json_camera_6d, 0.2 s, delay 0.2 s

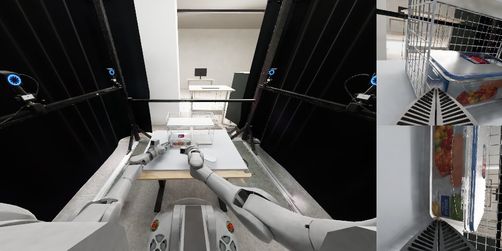R 39 167 912, 0 -4 100, 0 -100 -4, 0. L -161 152 919, 43 -22 87, 90 11 -42, 0. Base. Camera 621, 0 -87 -49
{"right": {"position": [0.039, 0.167, 0.912], "rotation": [-1.000, -0.002, 0.004, 0.002, -0.999, -0.040], "gripper": 0.000}, "left": {"position": [-0.161, 0.152, 0.919], "rotation": [0.004, -0.968, -0.251, 0.902, 0.112, -0.418], "gripper": 0.000}, "base": [0.000, 0.000, 0.000]}

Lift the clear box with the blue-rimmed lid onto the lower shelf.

{"right": {"position": [0.020, 0.165, 0.909], "rotation": [-0.999, -0.001, -0.035, 0.002, -0.999, -0.039], "gripper": 0.000}, "left": {"position": [-0.147, 0.156, 0.915], "rotation": [0.010, -0.969, -0.247, 0.889, 0.122, -0.442], "gripper": 0.000}, "base": [0.000, 0.000, 0.000]}
